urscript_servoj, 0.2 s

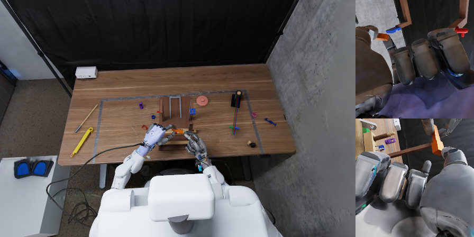R joints -95 -32 -20 -128 45 11 -14, 396 -55 202, 43 83 35, -70 6 72, 28, tips -61 -147 236, -57 -182 236, -27 -148 136, -6 -149 133, 15 -156 127. L joints 78 23 6 -113 66 -33 23, 416 4 216, 45 -74 -49, 70 -4 71, 9, tips -49 163 225, -50 180 226, -23 156 128, -5 159 123, 14 165 116. Camera -113 17 1304, 48 -2 -87, -4 -100 0
servoj([-1.6629, -0.5640, -0.3507, -2.2258, 0.7807, 0.1925, -0.2522]) # right
rq_move(179) # right
set_thumb([-0.061, -0.147, 0.236]) # right
set_index([-0.057, -0.182, 0.236]) # right
set_middle([-0.027, -0.148, 0.136]) # right
set_ring([-0.006, -0.149, 0.133]) # right
set_little([0.015, -0.156, 0.127]) # right
servoj([1.3659, 0.4003, 0.1133, -1.9806, 1.1475, -0.5775, 0.4052]) # left
rq_move(231) # left
set_thumb([-0.049, 0.163, 0.225]) # left
set_index([-0.050, 0.180, 0.226]) # left
set_middle([-0.023, 0.156, 0.128]) # left
set_ring([-0.005, 0.159, 0.123]) # left
set_little([0.014, 0.165, 0.116]) # left

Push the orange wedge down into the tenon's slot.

servoj([-1.6425, -0.5492, -0.3704, -2.2342, 0.7731, 0.1745, -0.2733]) # right
rq_move(173) # right
set_middle([-0.027, -0.148, 0.137]) # right
rq_move(255) # left
set_thumb([-0.049, 0.162, 0.225]) # left
set_ring([-0.004, 0.159, 0.124]) # left
